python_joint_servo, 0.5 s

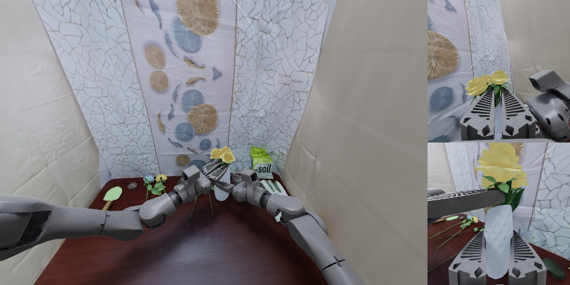R joints -78 -14 -10 -107 6 -18 28, 451 -8 120, 74 63 -25, 65 -76 0, 74. L joints 19 53 105 -91 -44 -48 16, 430 -20 224, 65 -75 11, -73 -66 -16, 16. Base. Camera -118 26 647, 87 1 -50, 0 -100 -1
right.servo_j([-1.368, -0.253, -0.182, -1.859, 0.101, -0.319, 0.488])
right.gripper.move(0.074)
left.servo_j([0.331, 0.931, 1.831, -1.591, -0.762, -0.830, 0.276])
left.gripper.move(0.016)
base.move(0.000, 0.000, 0.000)

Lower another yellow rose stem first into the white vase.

right.gripper.move(0.069)
left.servo_j([0.326, 1.118, 1.885, -1.790, -0.813, -0.789, 0.291])
left.gripper.move(0.018)
